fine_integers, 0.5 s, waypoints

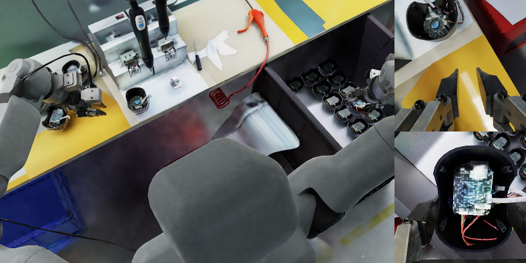R 207 -686 50, 19 -18 -96, -71 -70 -1, 68. L 589 36 95, 3 -43 -90, -88 41 -23, 19. Camera -74 93 1089, 40 -24 -88, -51 -86 0
20717,-68607,5047,27866,-11681,3772,6772,58899,3562,9509,14983,-24632,5804,1906

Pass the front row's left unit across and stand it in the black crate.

18178,-75327,-4581,26930,-13206,3617,5184,63296,14907,9292,13505,-26632,4764,2042
